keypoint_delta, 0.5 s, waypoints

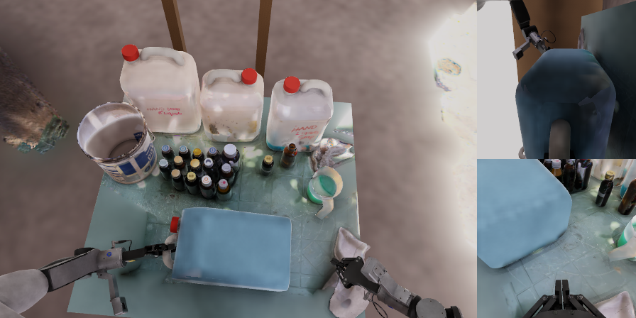R 272 974 116, -66 54 52, 62 0 78, 0. L -195 986 155, 98 -3 17, 3 100 1, 24. Camera 1109, 0 91 41, 100 0 0

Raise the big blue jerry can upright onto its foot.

R435550523485497477481497480 L503502499499480499501528500
